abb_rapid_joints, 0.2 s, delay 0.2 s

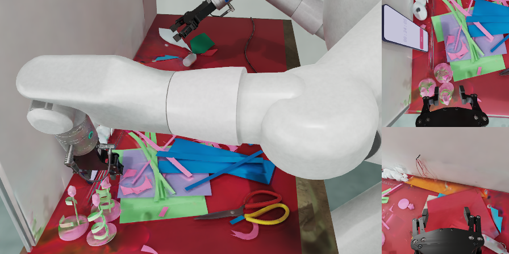R joints -6 13 23 -116 -15 54 53, 459 -313 178, 76 25 -59, 29 -96 -3, 71. L joints -67 43 70 -55 -11 8 -79, 513 278 144, 3 -43 -90, -100 -7 0, 40. Camera 273 820 661, 10 -80 -59, -99 -13 0
T_ROB_R: MoveAbsJ [-5.7,12.6,23.3,-116.1,-14.6,54.2,53.2], vmax, fine, tool0;
T_ROB_R: g_MoveTo 70.6;
T_ROB_L: MoveAbsJ [-67.1,43.2,69.7,-54.7,-11.4,7.7,-79.5], vmax, fine, tool0;
T_ROB_L: g_MoveTo 40.4;

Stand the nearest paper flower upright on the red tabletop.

T_ROB_L: MoveAbsJ [-65.8,41.8,70.3,-53.7,-11.4,7.4,-77.3], vmax, fine, tool0;
T_ROB_L: g_MoveTo 40.0;
